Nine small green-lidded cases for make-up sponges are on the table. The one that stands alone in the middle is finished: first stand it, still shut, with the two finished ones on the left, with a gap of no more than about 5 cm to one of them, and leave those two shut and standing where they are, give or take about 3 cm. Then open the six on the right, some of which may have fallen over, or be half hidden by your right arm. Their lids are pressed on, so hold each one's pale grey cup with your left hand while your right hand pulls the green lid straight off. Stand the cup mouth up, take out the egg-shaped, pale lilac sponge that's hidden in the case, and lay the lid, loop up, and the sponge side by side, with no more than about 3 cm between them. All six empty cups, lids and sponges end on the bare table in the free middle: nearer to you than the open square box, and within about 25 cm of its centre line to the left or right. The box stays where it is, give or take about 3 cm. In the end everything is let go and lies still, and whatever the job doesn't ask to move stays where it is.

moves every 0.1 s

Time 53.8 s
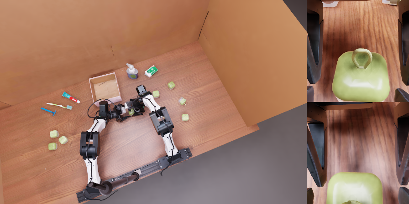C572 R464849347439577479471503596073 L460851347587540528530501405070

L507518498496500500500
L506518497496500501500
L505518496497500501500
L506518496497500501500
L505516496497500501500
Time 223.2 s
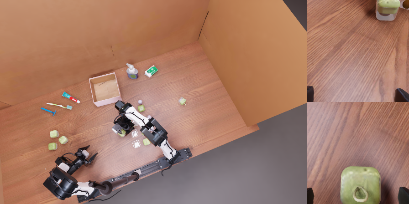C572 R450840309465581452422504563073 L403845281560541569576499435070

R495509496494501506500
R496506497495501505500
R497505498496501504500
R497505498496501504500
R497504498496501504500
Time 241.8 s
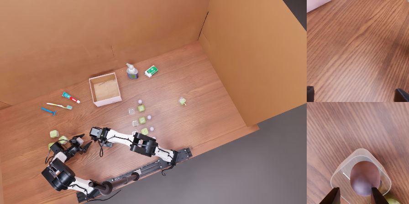C572 R428846297486599499517504599026 L393845300560541569576499435069

R493493503504501502500
R497496502503501501500
R499497502
R499497501
R498497501
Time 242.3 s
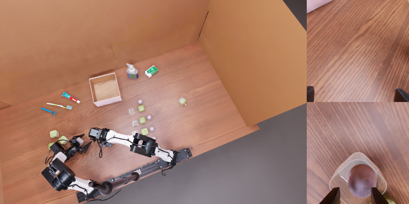C572 R428845297485599502518501598026 L393845300560541569576499435069

R498498500
R498498500
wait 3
R501500501
R501502503499499500500
R502502503
R503502502
R502502502
R502502502
R502502502
R502502502
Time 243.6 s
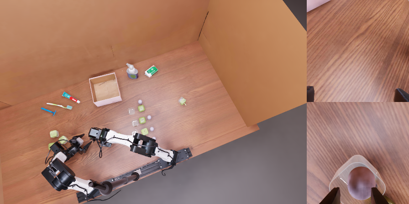C572 R427845298484599502517500598026 L392845300560541569576500435069

R502502501
R502502501
R502502501
R502502501
R502501500
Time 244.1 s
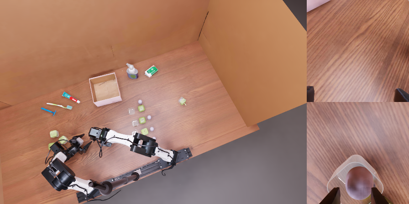C572 R427845298484599502517500599026 L392845300560541569576500435069

R501502500
R501502499
R501501499
R501501499
R501501499
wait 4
R502509500499501498500
R503516501499501496500
R503520501499500496500
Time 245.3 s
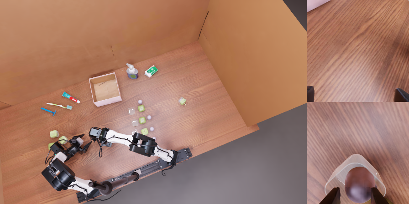C572 R428848298487599501517501599026 L392845300560541569576500435069

R501519501499500497500
R499514501
R499515500500500498500
R500514498
R501513498
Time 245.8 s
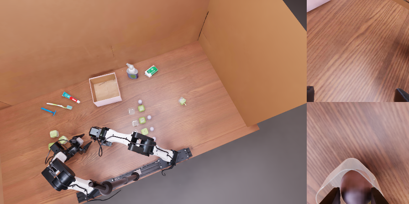C572 R428849299487599501518501598026 L392845300560541569576500435069

R502513497499500497495
R502513498499500497495
R503513497499499497495
R503513497499499497495
R503512497499500497495
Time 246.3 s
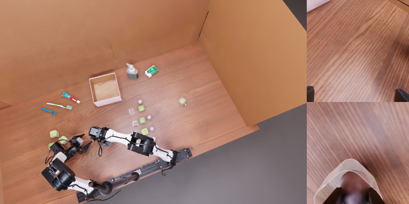C572 R427850299487599501518501598021 L392845300560541569576500435069

R503512497499500497509
R503500497500500499500
R503489497501499501500
R503476498501500503500
R503463499502500506500
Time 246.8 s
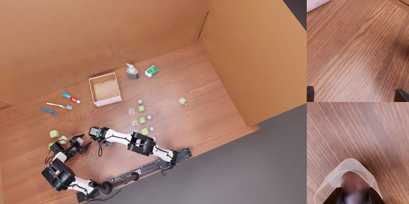C572 R428849299488599501518501598021 L392845300560541569576500435069

R503450500503500510500
R503439501504500514500
R516449505504500511500
R529464509502500506500
R538480513
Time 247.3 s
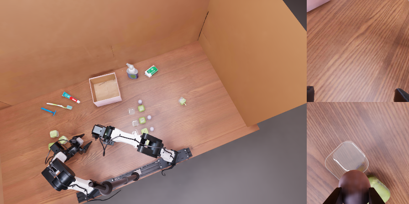C572 R433836301480598503519500598022 L392845300560541569576500435069

R540486513501499501500
R541487512
R539485511502498503500
R527485508502498503500
R521491506503497503500
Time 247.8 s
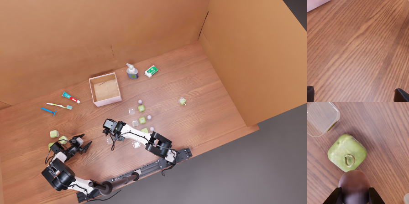C572 R448835306483599503519500598022 L392845300560541569576500435069

R519497504502497503500
R521500504502498502500
R514495504502499503500
R508495502502499504500
R504497501502499504500
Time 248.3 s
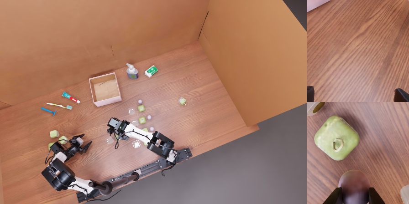C572 R454839307484599503518500598022 L392845300560541569576500435069

R505499500502499503500
R504499500502499503500
R504500500502499503500
R504500500
R505501500
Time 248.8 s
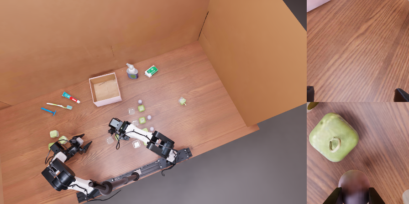C572 R455842307483599503517500598022 L392845300560541569576500435069

R505499500
R504497500
R503495500
R502494500
R502494500
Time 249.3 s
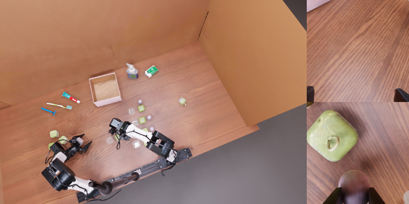C572 R455843307483599503517500598022 L392845300560541569576500435069

R502494500
R502493500
R500493500
R499495500
hold
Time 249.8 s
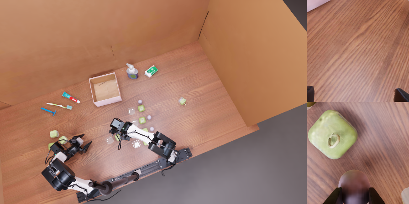C572 R456841307481598504517499598022 L392845300560541569576500435069

hold
hold
R499511500499500498500
R499521501498500496500
R500528500497500494500
R503534499496500492500
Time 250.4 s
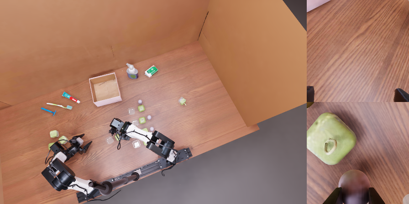C572 R455845308482598504517499598022 L392845300560541569576500435069

R503529498496500493500
R502523499497500494500
R502517499498500496520
R501513499498500497520
R501511499499500497511
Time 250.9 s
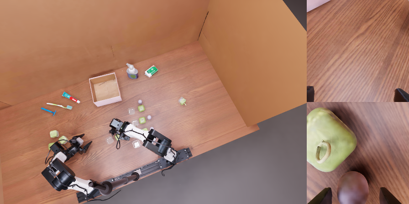C572 R455849308485599502517500598041 L392845300560541569576500435069

R502511499498500497500
R502511499498500497500
R502511499498500496500
R495491503500500499500
R486469507502500503500
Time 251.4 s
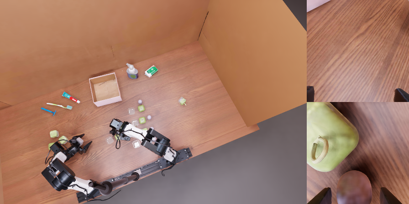C572 R456851307489599500517502598041 L392845300560541569576500435069

R487454512504501506500
R493449513505502509500
R507455515506503510500
R514462518507504512500
R524472517507505511500
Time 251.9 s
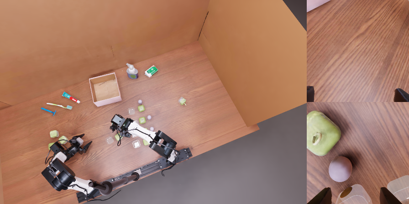C572 R458837312481598506522498598041 L392845300560541569576500435069

R531481513506504509500
R535485511505504508500
R536487511504504508500
R537488510504504508506
R537489509504503508506
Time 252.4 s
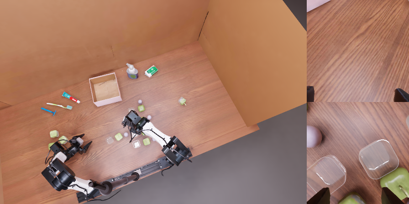C572 R474834318473595513532496595045 L392845300560541569576500435069

R535491507504503508500
R533492507504502509500
R529492507504502509500
R526490508505501509500
R523490508505501509500
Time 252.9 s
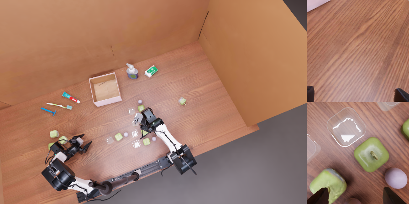C572 R489832323465591521540495591046 L392845300560541569576500435069

R522491508505501508500
R521493507505500508505
R520493507505500508505
R519494506505500508500
R518494506505500508500
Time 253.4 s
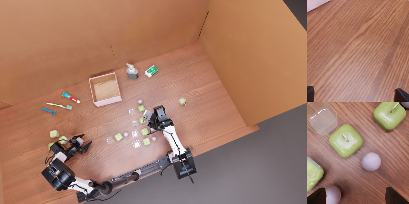C572 R499831327458587528546494588051 L392845300560541569576500435069

R518495506505500508500
R518496507505500508500
R517497507505500508500
R517497506505499508500
R517498506505499508500
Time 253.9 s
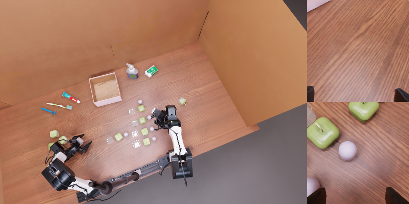C572 R509831331453581535552494585051 L392845300560541569576500435069

R517499506505499508500
R517501506504500508505
R517502506504500508505
R518502507504500508500
R519502508504500508500
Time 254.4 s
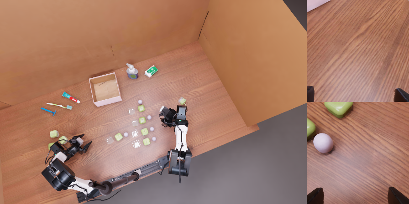C572 R520832336449575542558494581055 L392845300560541569576500435069

R520502509505500509500
R521500510506501509500
R523498512507501510500
R524497514507501510500
R527495518508501510506
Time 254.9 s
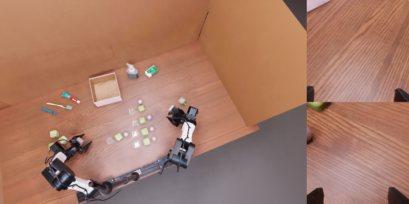C572 R531837338444568547564499577056 L392845300560541569576500435069

R530490523511502510506
R532489525512502509500
R531489523511502509500
R531490523511502509500
R532490523511503509500
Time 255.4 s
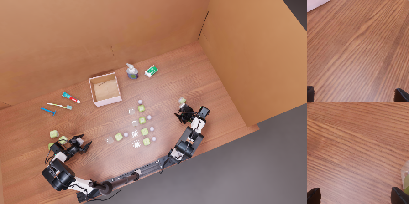C572 R545838345441557557570502571060 L392845300560541569576500435069

R534491523511504509500
R534491522511504509500
R523490517509502507500
R520490516508501506506
R519491516508501506506
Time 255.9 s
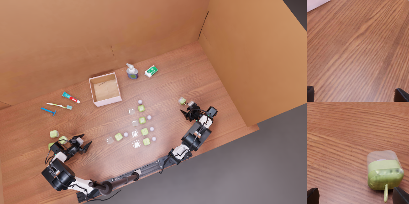C572 R556839351439547565574503567064 L392845300560541569576500435069

R521493515507502506500
R516494511506502505500
R511496510505501503500
R508498509505500502500
R507500508504500502500
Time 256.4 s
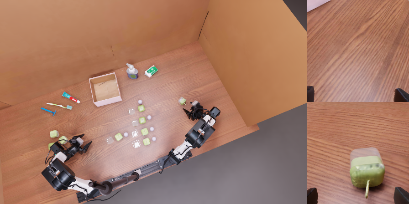C572 R560841353439542567575504565065 L392845300560541569576500435069

R507501507503500502500
R507500507503500501500
R508500508504500501500
R507500508504500500500
R506498507504500501500
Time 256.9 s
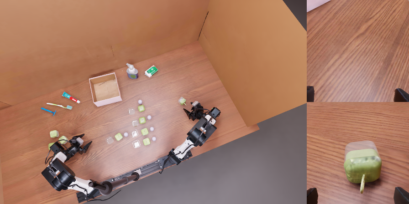C572 R562844354439540568576505565065 L392845300560541569576500435069

R505495506503500501500
R504494505
R505493505
R504493505
R504493506
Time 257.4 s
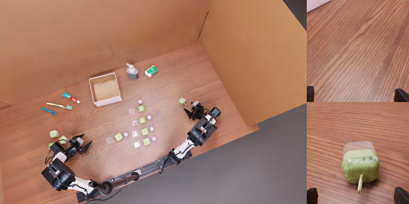C572 R562843354439539569576504565065 L392845300560541569576500435069

R503495504
R502497502
hold
hold
hold
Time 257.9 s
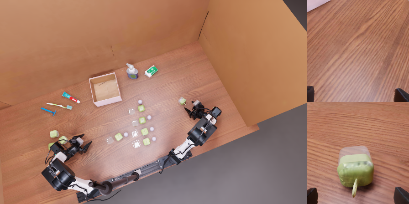C572 R563842355439538569576503565065 L392845300560541569576500435069

hold
R495506506500496500500
R489512512500492500500
R485515515500491499500
R481514515501490499500
R485508511501493499500
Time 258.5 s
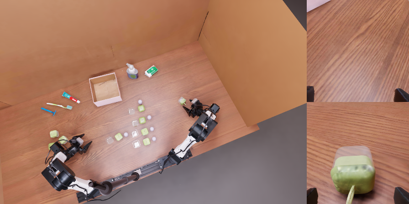C572 R560847360433538564570504571065 L392845300560541569576500435069

R488507509501496499500
R488506508
R487507507
R487507502496499502500
R487509500495500503500
